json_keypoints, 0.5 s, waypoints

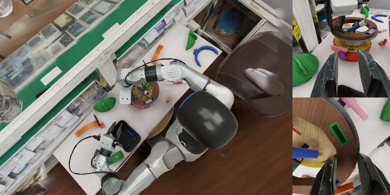R 317 53 110, 0 -2 -100, 71 70 -1, 24. L 214 201 158, 45 -88 -17, -89 -45 1, 22. Camera 82 155 919, 18 -16 -97, -67 -74 0
{"right": {"points": [317.3, 54.9, 229.5, 301.5, 37.4, 109.8, 333.1, 68.4, 109.3]}, "left": {"points": [160.7, 306.1, 178.2, 195.7, 191.2, 157.8, 233.0, 210.2, 157.5]}}

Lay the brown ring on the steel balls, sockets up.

{"right": {"points": [317.9, 55.6, 216.9, 311.3, 45.8, 97.1, 325.6, 59.8, 96.8]}, "left": {"points": [160.7, 305.7, 177.9, 195.9, 190.9, 157.6, 232.6, 209.6, 157.3]}}
